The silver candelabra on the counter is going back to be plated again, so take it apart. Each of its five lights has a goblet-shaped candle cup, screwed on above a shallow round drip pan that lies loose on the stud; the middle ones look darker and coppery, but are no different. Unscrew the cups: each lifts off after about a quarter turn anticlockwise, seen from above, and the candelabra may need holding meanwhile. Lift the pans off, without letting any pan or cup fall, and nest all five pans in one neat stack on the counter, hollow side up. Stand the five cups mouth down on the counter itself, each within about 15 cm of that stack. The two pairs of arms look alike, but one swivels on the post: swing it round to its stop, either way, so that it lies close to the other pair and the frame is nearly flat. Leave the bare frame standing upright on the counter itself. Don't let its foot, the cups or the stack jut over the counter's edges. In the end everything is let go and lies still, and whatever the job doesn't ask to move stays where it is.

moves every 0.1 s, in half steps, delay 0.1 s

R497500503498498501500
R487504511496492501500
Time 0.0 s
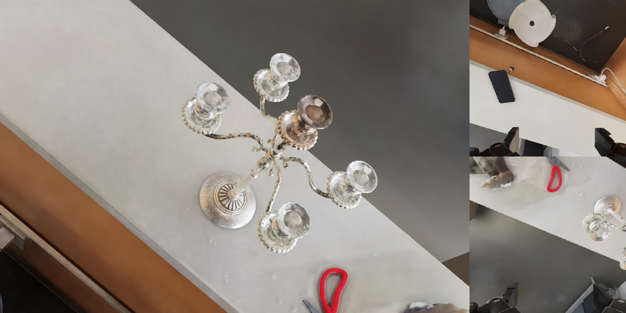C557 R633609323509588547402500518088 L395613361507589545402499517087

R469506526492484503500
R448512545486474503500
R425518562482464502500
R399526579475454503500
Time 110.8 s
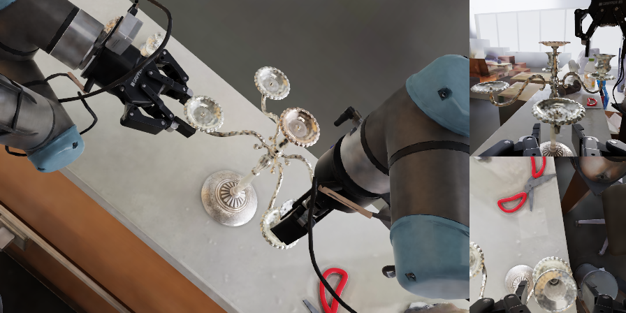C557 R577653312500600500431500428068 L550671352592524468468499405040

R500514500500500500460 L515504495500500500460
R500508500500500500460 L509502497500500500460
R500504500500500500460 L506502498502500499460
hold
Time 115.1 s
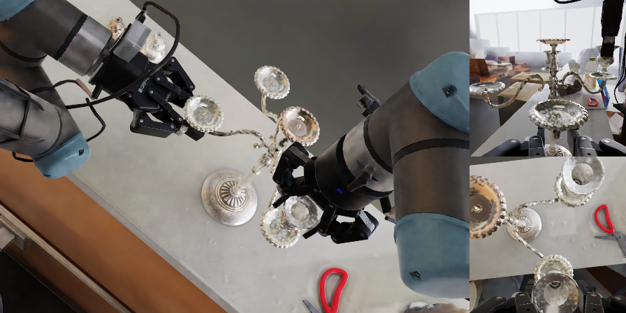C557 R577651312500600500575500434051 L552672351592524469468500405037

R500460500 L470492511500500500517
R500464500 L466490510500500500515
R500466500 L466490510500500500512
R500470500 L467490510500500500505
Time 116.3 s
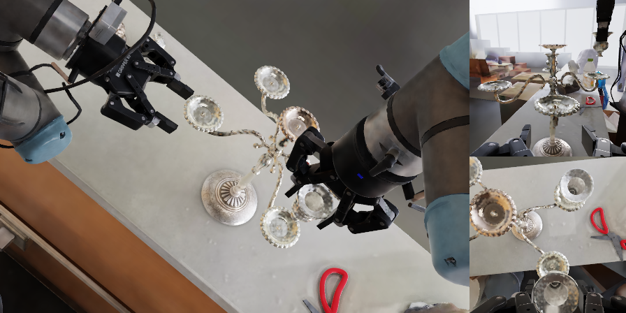C557 R577642312500600500575500434051 L544670354592524469468500405062

R500486500 L486496503
R500486500 L486496503
R500488500 L488496502
R500488500 L490496502
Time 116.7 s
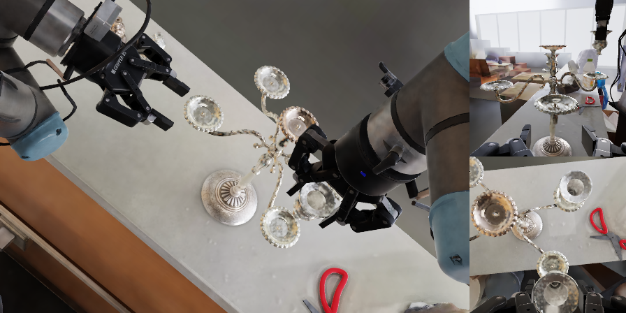C557 R577641312500600500575500434051 L542669355592524469468500405062

R500490500 L490496502
R501490502 L490496502
R501490502 L492496503
R501490502 L492496503
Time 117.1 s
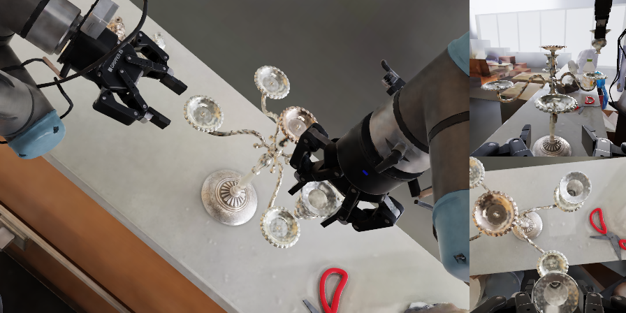C557 R577640312500600500575500434051 L541669355592524469468500405062

R500490500 L492496503
R500490500 L492498501
R500490500 L492498501
R500490500 L492498501
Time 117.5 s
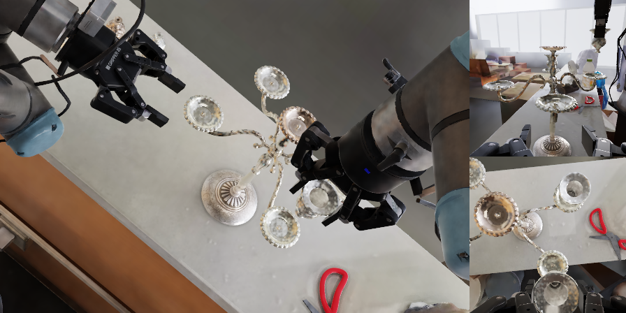C557 R577639312500600500575500434051 L540669355592524469468500405062

R500490500 L492496501
R500492500 L492496501
R500494500 L494498500
R501494502 L496498501
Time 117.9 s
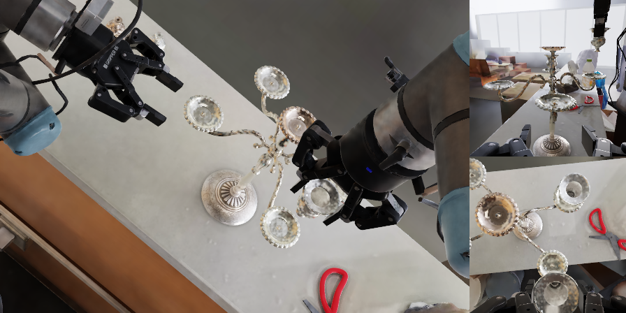C557 R577638312500600500575500434051 L539668355592524469468500405062

R501496502
hold
hold
hold
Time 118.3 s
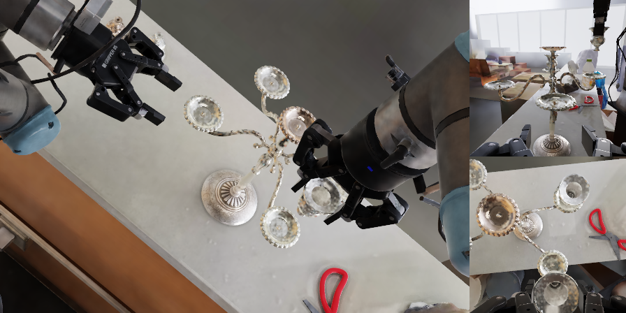C557 R577638312500600500575500434051 L539668356592524469468500405062

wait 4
L499500498502500499500
L499500498509500497500
L497498499521500492500
L496494499534498488500
L495492498546498481500
L490488497561496475500
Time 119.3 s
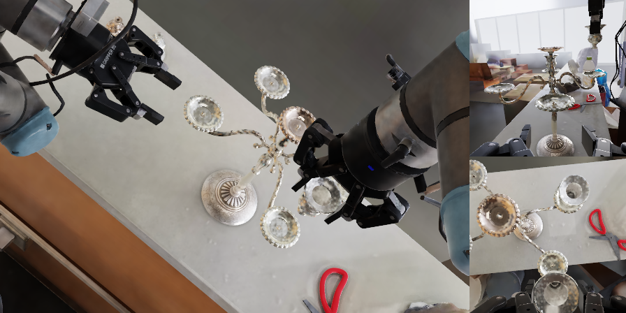C557 R577638312500600500575500434051 L538668356593524471468508406062

L489482498573496473500
L484476497585494469500
L478470497595492468500
L473462497605490466500
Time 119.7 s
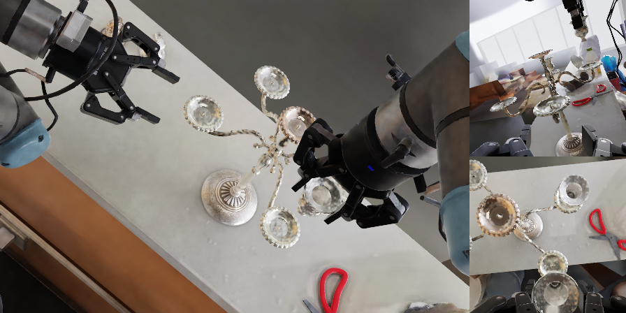C557 R577638312500600500575500434051 L537666355595521479472538412062

L467454497610486464500
L460448495615484464500
L454440496617480466500
L447436494618478467500
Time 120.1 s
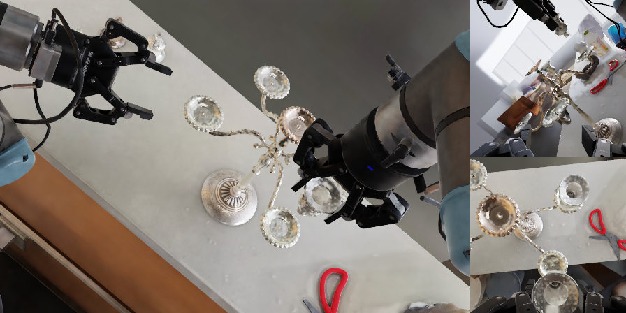C557 R577638312500600500575500434051 L533661355599513492485576437062

L440430494616474468500
L433428492615472471500
L429426492609470473500
L426426491604468475500
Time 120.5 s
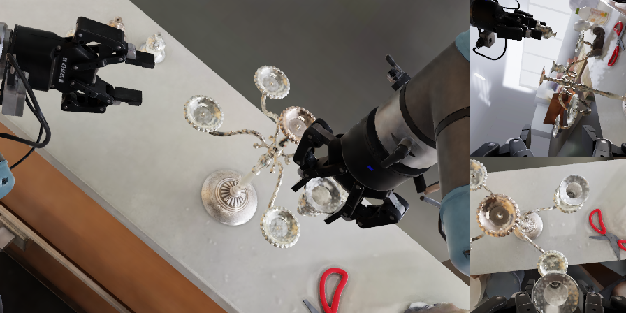C557 R577638312500600500575500434051 L526653355600500505501598480062

L424426491596466478500
L424430491589466480500
L428436490579466484500
L433442491569468485500
